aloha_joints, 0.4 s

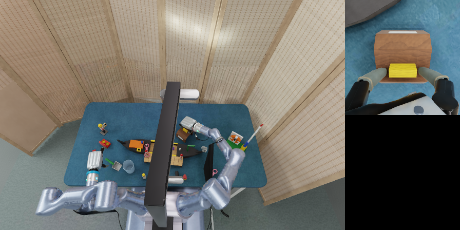R joints 49 -93 58 -50 -35 -23 -89, 528 -137 89, 0 0 -100, 63 77 0, 49, tips 3 65 133, 5 135 140, -7 87 84, -25 86 81, -44 91 80. L joints 5 -67 -2 -112 87 91 23, 274 377 172, 46 -27 -85, 89 20 42, 98, tips -2 38 136, -2 153 144, 11 83 87, 29 83 82, 48 89 80. Camera -164 -31 1333, 55 0 -83, 2 -100 2
[0.089, -1.170, -0.036, -1.955, 1.522, 1.585, 0.393, 1.00, -0.002, 0.038, 0.136, -0.002, 0.153, 0.144, 0.011, 0.083, 0.087, 0.029, 0.083, 0.082, 0.048, 0.089, 0.080, 0.855, -1.630, 1.007, -0.874, -0.610, -0.404, -1.549, 0.49, 0.003, 0.065, 0.133, 0.005, 0.135, 0.140, -0.007, 0.087, 0.084, -0.025, 0.086, 0.081, -0.044, 0.091, 0.080]

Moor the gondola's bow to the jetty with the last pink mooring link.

[0.089, -1.170, -0.036, -1.955, 1.522, 1.585, 0.393, 1.00, -0.001, 0.038, 0.136, -0.002, 0.153, 0.144, 0.011, 0.083, 0.087, 0.029, 0.083, 0.082, 0.048, 0.089, 0.080, 0.859, -1.558, 0.969, -0.954, -0.611, -0.373, -1.471, 0.56, 0.003, 0.065, 0.133, 0.005, 0.135, 0.140, -0.007, 0.087, 0.084, -0.025, 0.086, 0.081, -0.044, 0.091, 0.080]
